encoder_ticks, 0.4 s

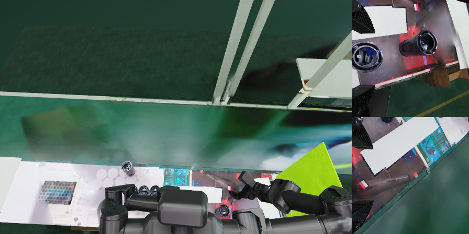R joints 8 -114 48 -133 -61 0 -1, 250 -317 213, 33 38 -86, 77 -64 0, 85. L joints -31 24 -86 -138 2 82 -31, 118 -108 177, -13 -49 -86, -97 23 1, 86. Camera -4 28 1489, 48 -1 -88, 1 -100 1
2138,754,2594,538,1355,2044,2033,85,1695,2319,1072,473,2069,2982,1695,86

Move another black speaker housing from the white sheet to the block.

2138,754,2594,538,1355,2044,2033,86,1644,2341,1015,570,2070,2838,1672,86
